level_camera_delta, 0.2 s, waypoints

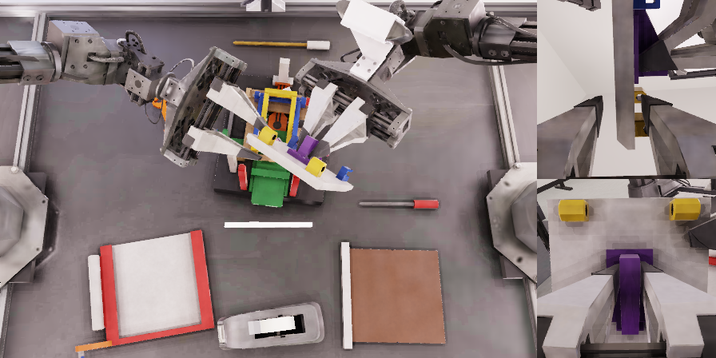R 63 554 214, -63 4 -78, -75 24 62, 12. L -5 550 217, 84 -2 -54, 47 -46 76, 26. Camera 798, 1 96 30, 100 -1 0

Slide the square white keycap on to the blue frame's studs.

R498496502501501502488 L500500500500500500499
